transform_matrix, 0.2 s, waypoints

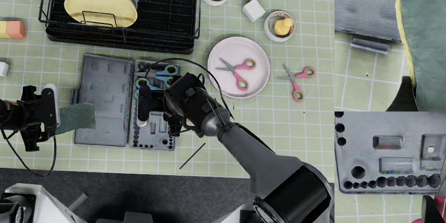R 278 -56 81, 1 0 -100, 100 3 1, 26. L 217 236 97, 5 -34 -94, -98 -19 2, 53. Camera 144 17 864, 16 -7 -98, 8 -99 9
right matrix: -0.031 1.000 0.007 0.278 1.000 0.031 0.000 -0.056 0.000 0.007 -1.000 0.081; gripper: 0.026
left matrix: 0.181 -0.982 0.050 0.217 -0.920 -0.188 -0.344 0.236 0.347 0.016 -0.938 0.097; gripper: 0.053

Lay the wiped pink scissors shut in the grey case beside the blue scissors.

right matrix: -0.031 1.000 -0.003 0.294 1.000 0.031 0.000 -0.017 0.000 -0.003 -1.000 0.086; gripper: 0.000
left matrix: 0.170 -0.984 0.055 0.217 -0.923 -0.178 -0.341 0.235 0.345 0.007 -0.939 0.096; gripper: 0.013
